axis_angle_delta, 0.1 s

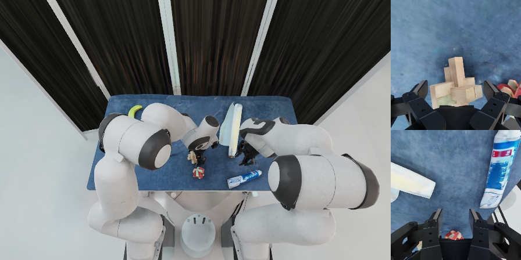R 327 -214 102, -12 43 -89, -96 -27 0, 40. L 365 25 26, -14 27 -95, -88 -47 0, 85. Camera -83 8 1139, 49 1 -87, 1 -100 0

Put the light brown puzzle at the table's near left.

right rotation: 0.79 0.10 0.60 0.1; gripper: 4.0
left rotation: 0.12 0.47 -0.87 0.1; gripper: 4.5
